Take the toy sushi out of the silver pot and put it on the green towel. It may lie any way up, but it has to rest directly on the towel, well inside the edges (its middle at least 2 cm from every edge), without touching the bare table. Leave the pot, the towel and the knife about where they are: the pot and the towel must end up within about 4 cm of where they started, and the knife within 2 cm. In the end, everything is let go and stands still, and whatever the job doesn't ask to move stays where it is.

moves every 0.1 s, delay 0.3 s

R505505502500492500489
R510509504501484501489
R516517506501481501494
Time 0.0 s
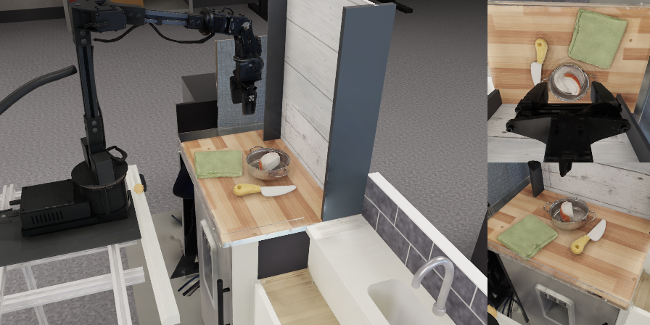C532 R499607482498600496467503594056

R520522508501482501500
R519525508501484502500
R516525506501487502500
R513522504501489502500
R507513500501495502500
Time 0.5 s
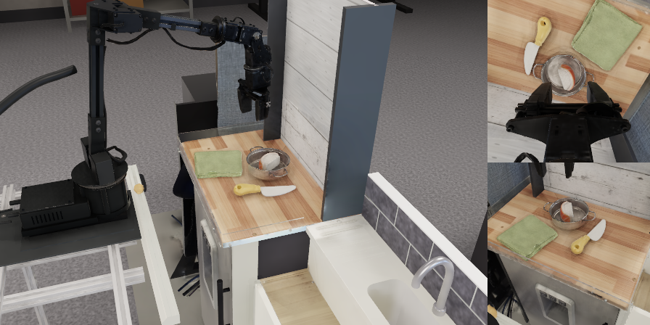C532 R505614486500600495440504580046

R504511499501497501500
R504511500502495500500
R503513499501495502500
R502511498501496502500
R502510498501497501500
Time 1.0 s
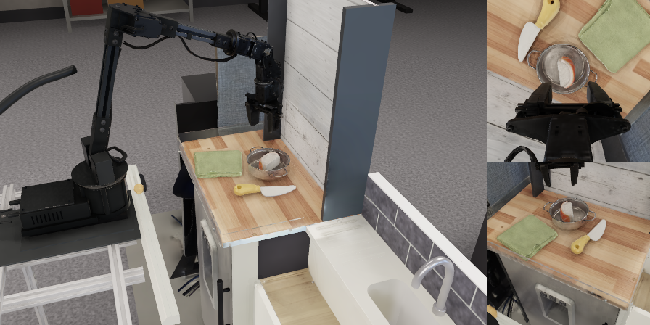C532 R510622489501600496427503569046

R501508498501498501500
R500509497500498502500
R500509497500497502500
R500509497501498502500
R500506497
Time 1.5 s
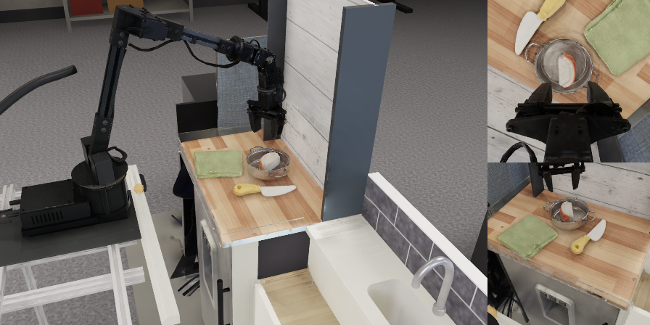C532 R511626490502600497422503562046

R499503497
R499502496
R499501497
R499501497
R499501497
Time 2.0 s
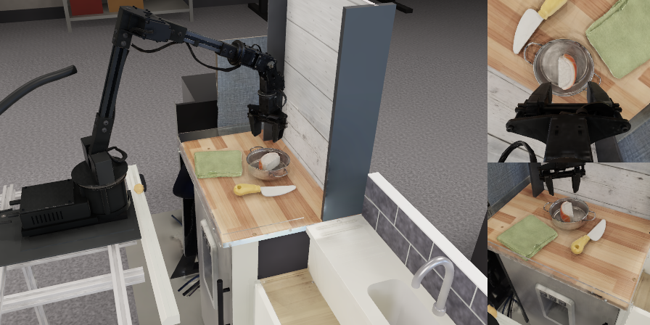C532 R511628490501600497420503560046

R500501497
hold
hold
hold
hold
R500514499
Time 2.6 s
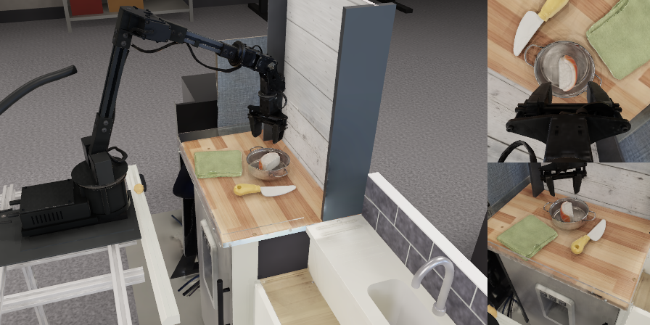C532 R511628489500600498421502561046

R500525500
R499525499
R500520499
R500517500
R500516500
R500513500
R500510500
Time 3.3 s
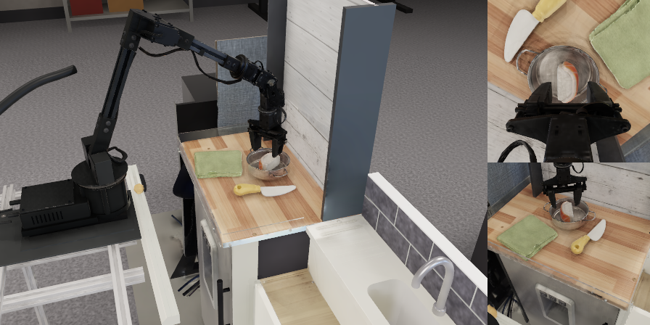C532 R512638489500600498420502561046

R500508500
R500508500
R500509500
R500508500
R500506500
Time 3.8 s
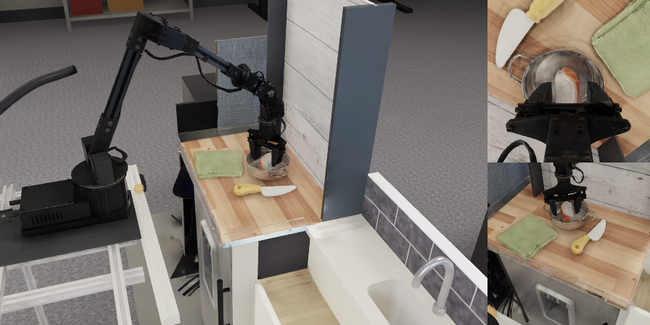C532 R511644489500600498420501560046

R500503500499500500460
R500501500499500501460
R501500501500500500470
R501500501500500500471
R500500500500500500471
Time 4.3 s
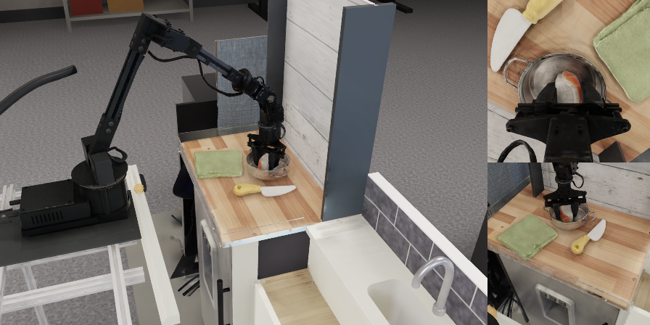C532 R511646489500600497420501560031

R500501501500500500471
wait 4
R500491497
R501483494
R501471495
R502462497
R500456501502500497490
R496457503501500497490
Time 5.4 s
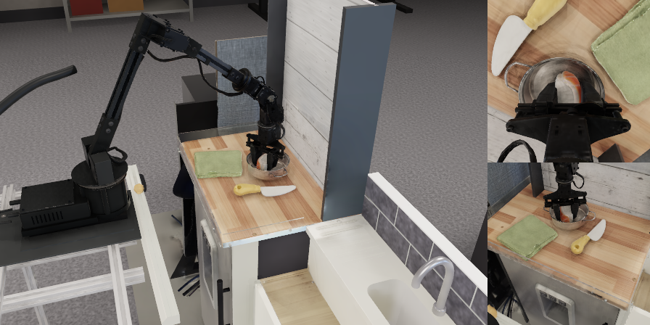C532 R510643487495600495421499561030

R483469505501500497490
R472481508502500497490
R472489507
R471496509
R467500508
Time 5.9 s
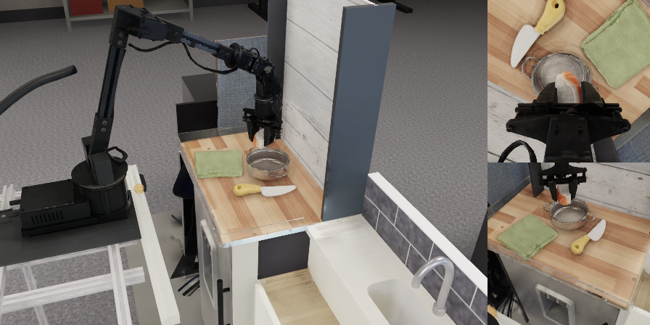C532 R506629487497600497421499562030

R467500508
R471508508
R474516508
R476518506
R485509505
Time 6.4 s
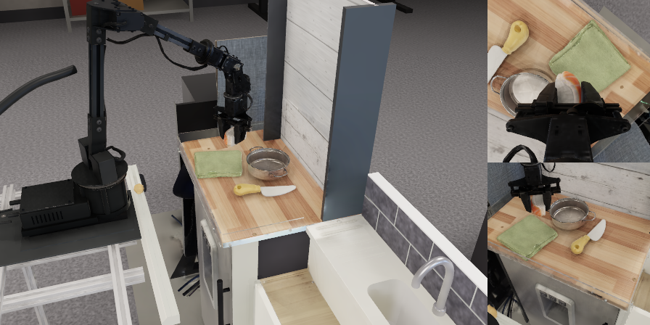C532 R491630490497600497421500562030

R493509503
R498513502
R497513502
R496512502
R497509502
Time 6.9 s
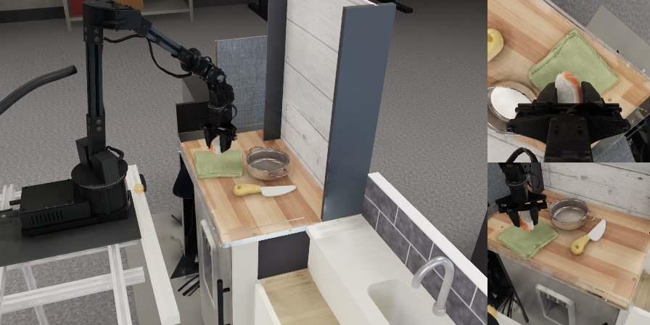C532 R485637492499600498420501561030

R497507501
R497507502
R497507502
R497506502
R497505502
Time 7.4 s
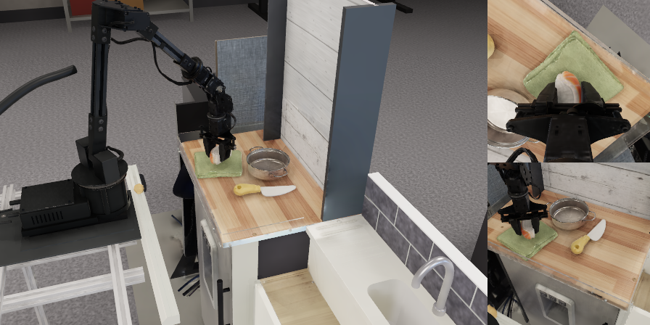C532 R484642491499600497420501560030

R498502502
R498500502
R498500502
R498500502
R498500502
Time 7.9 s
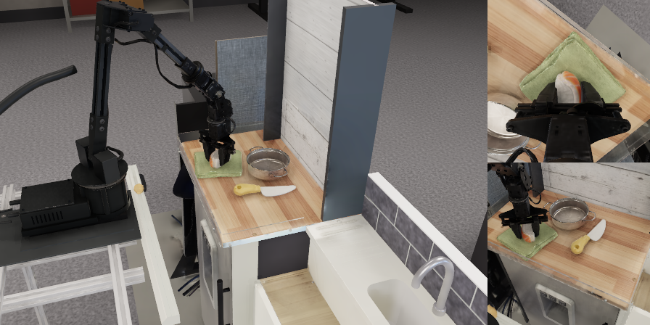C532 R484645492499600497420501560030

R498500502
R498500502
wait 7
R500500500500500500515
R500500500500500500515
R500500500500500500512
R502499500
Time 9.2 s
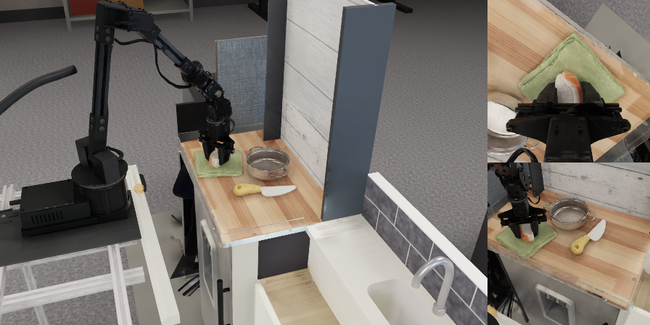C532 R483645492500600498420501561031

R502499500
R502499500
hold
R501483500500500500513
R501466500500500500513
R502451501501500499507
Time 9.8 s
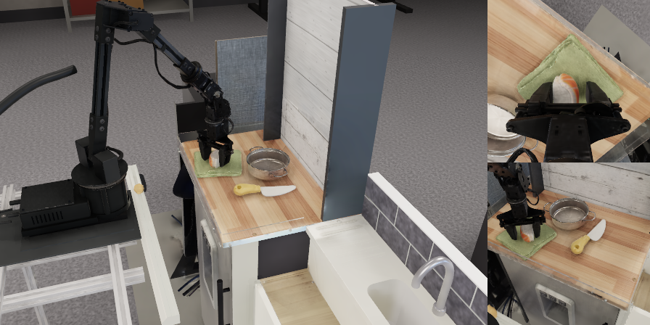C532 R483645492499600498420501560044

R504441502
R504462502502500497500
R504486501501500497500
R501498499
hold
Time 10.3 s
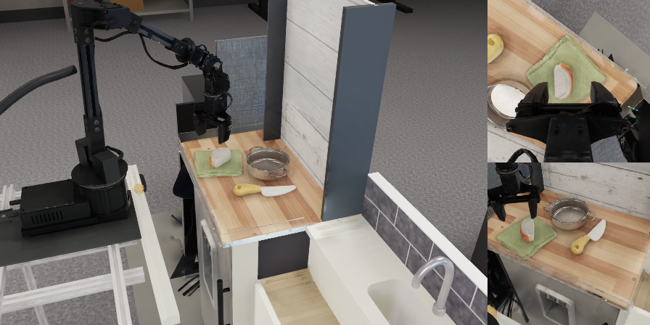C532 R482626493498600499421499561056

R501498499
hold
hold
hold
hold
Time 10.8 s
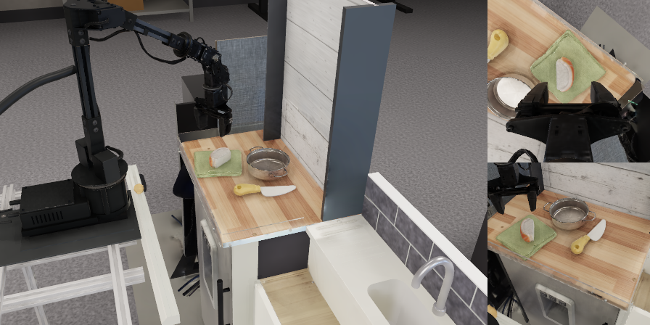C532 R482625493498600498421500561056

hold
hold
hold
hold
hold
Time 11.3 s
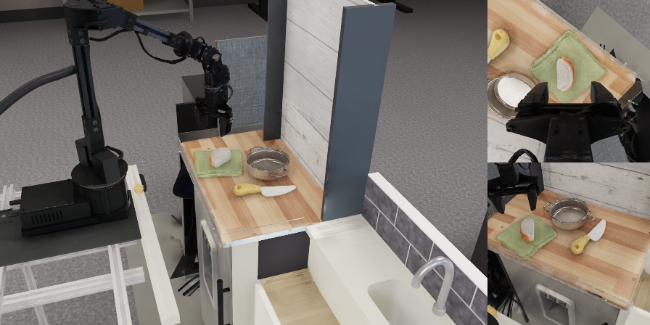C532 R482625493498600498421500561056

hold
hold
hold
hold
hold
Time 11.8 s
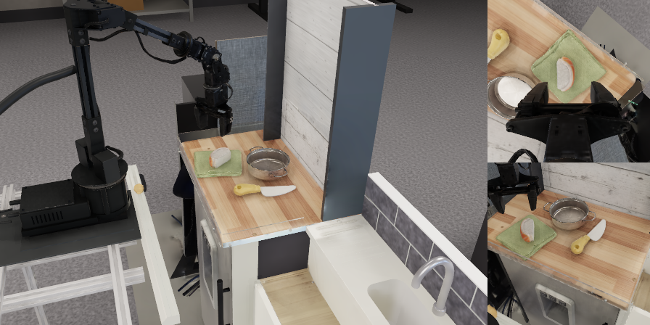C532 R482625493499600498421500561056

done
